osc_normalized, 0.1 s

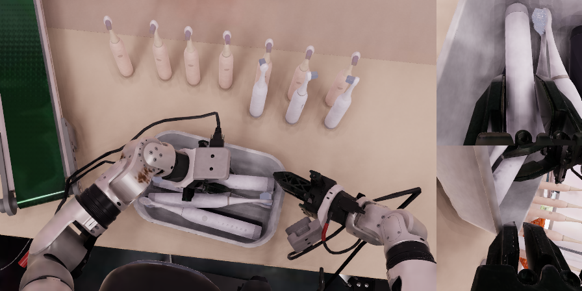R 287 -104 76, 35 86 -37, 13 35 93, 6. L 276 -19 38, 7 -73 -68, -100 -8 -1, 24. Camera 71 -41 972, 27 5 -96, 18 -98 0

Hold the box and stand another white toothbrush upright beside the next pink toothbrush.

[0.000, 0.000, 0.000, 0.000, 0.000, 0.000, 0.81, -0.005, 0.016, 0.032, 0.046, -0.035, -0.038, 1.00]
